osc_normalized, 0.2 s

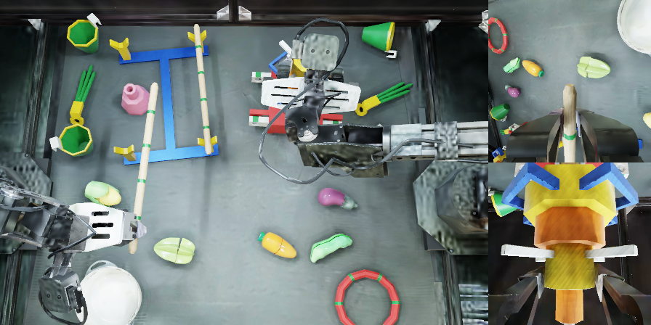R 213 -131 212, 86 -8 -50, 9 100 -1, 48. L -76 147 206, -3 -48 -88, 5 88 -48, 9. Camera -151 -21 908, 26 0 -97, 0 -100 0

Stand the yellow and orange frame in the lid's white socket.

[0.000, 0.000, -0.019, 0.000, 0.000, 0.000, 0.86, 0.000, 0.000, 0.000, 0.000, 0.000, 0.000, 1.00]
